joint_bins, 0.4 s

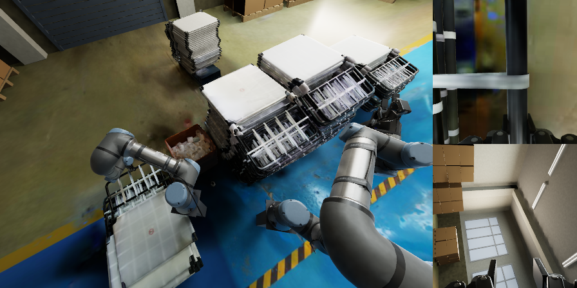R joints -120 -75 -115 -150 -108 100, 452 -609 1111, 93 -18 32, -33 0 94, 43. L joints -10 -154 -85 -32 91 -49, 238 939 353, -2 -2 -100, 78 63 -2, 19. Camera -116 -2 1587, 49 14 -86, 15 -99 -8

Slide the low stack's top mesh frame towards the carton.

128 128 128 128 128 128 123 113 118 145 121 128 128 0
